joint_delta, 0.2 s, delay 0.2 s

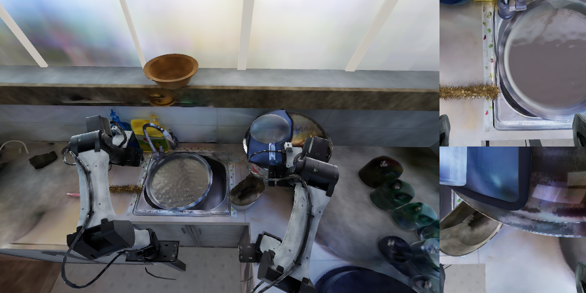R joints -22 64 91 -92 -11 -19, 196 -273 314, 47 2 -88, 0 -100 -2, 98. L joints 20 79 95 -83 7 20, 273 309 291, 41 2 -91, -2 -100 -3, 93. Camera -122 -49 887, 62 1 -79, 2 -100 0

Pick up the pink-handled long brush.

L612564469519544761488
